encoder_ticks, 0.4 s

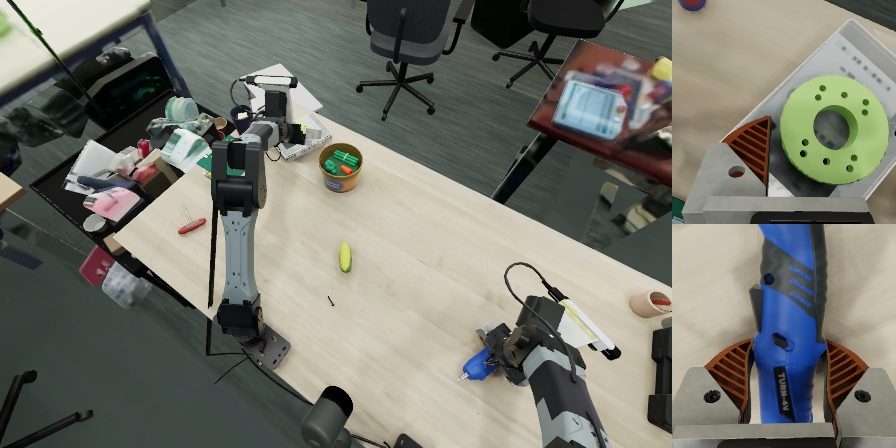R joints 2 90 50 -40 6 26, 290 -257 20, 17 -9 -98, -41 -91 2, 57. L joints 31 139 110 -17 7 3, 561 556 49, 65 25 -72, 40 -92 4, 108. Camera 3 -5 807, 40 29 -87, 57 -82 0
2076,3072,2617,1594,2116,2348,57,2401,3631,3295,1852,2129,2087,108

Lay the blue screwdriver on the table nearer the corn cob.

2074,3069,2625,1583,2110,2347,16,2396,3608,3391,1708,2116,2078,108
